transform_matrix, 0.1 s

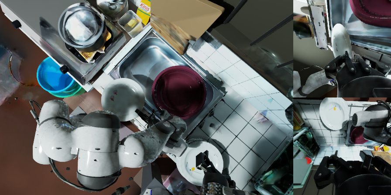R 352 -233 388, 50 0 -87, 0 100 0, 89. L 290 116 10, -3 87 -49, 1 -49 -87, 22. Camera 303 59 1082, 8 7 -99, 67 -74 0
right matrix: -0.869 -0.004 0.495 0.352 -0.004 1.000 0.001 -0.233 -0.495 -0.001 -0.869 0.388; gripper: 0.089
left matrix: 1.000 0.012 -0.028 0.290 0.030 -0.489 0.872 0.116 -0.003 -0.872 -0.489 0.010; gripper: 0.022

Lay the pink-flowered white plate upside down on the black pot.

left matrix: 1.000 0.012 -0.029 0.286 0.031 -0.498 0.866 0.120 -0.004 -0.867 -0.499 0.010; gripper: 0.010
